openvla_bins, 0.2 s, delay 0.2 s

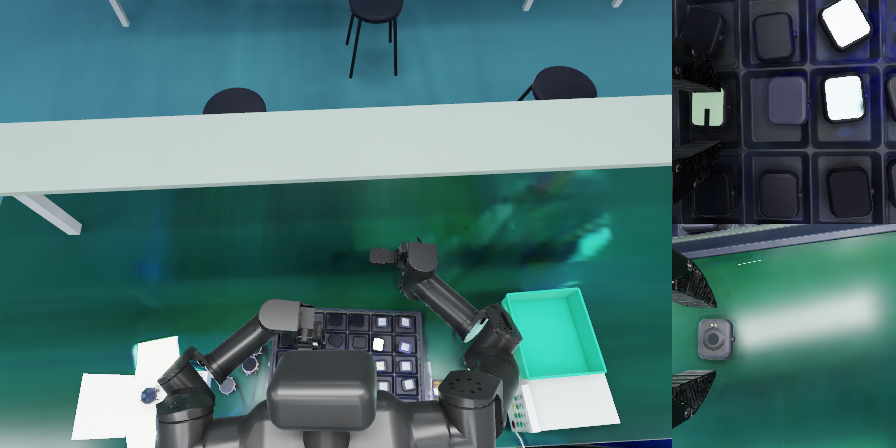R 226 186 1425, 0 42 91, 14 -90 42, 56. L -81 365 1360, 0 42 91, -100 -4 1, 44. Camera 1410, -1 -42 -91

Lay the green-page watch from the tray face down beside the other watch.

128 128 128 128 128 128 139 128 128 128 128 128 128 113
